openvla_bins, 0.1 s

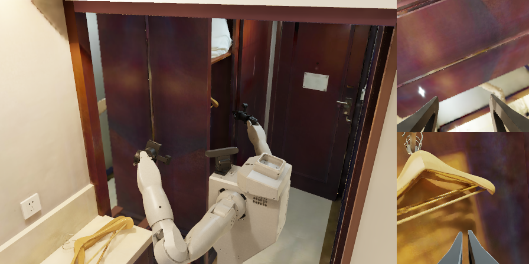R 280 -159 2670, -59 -43 68, 76 -1 65, 6. L -218 88 1720, 15 -16 97, -35 91 21, 54. Base. Head -43 18. Camera 1196, 0 -91 -40

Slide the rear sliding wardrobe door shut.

136 130 130 131 134 118 0 128 128 128 128 128 128 156 128 128 128 128 128
